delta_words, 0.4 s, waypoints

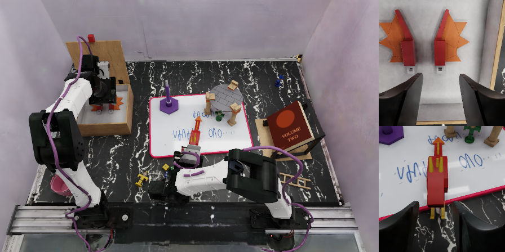R 11 839 378, 18 18 97, 98 1 -18, 45. L -320 820 596, -2 87 50, 100 -1 6, 51. Camera 930, 1 86 51, 100 -1 0

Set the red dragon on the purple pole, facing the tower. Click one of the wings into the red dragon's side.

R right 5 down 6 away 19 tipnear 1 open 1 L left 2 down 17 away 11 tipaway 0 open 1
